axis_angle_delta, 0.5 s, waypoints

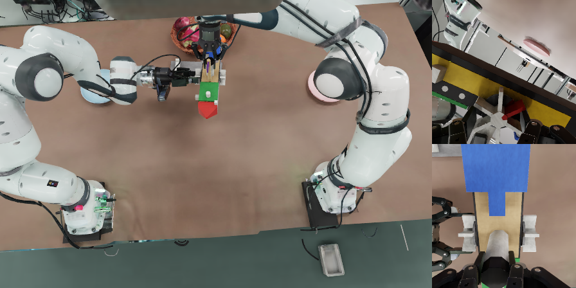R 422 -36 296, -37 4 -93, -12 -99 0, 31. L 426 20 223, -11 -99 3, 83 -11 -55, 57. Camera -203 -15 1121, 34 -2 -94, -8 -100 -1

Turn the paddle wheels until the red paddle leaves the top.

right position: -0.1 -0.1 0.0; rotation: -0.74 0.06 0.67 0.2; gripper: 0.0
left position: -0.2 -0.1 0.0; rotation: 0.34 0.70 -0.62 1.7; gripper: 5.6
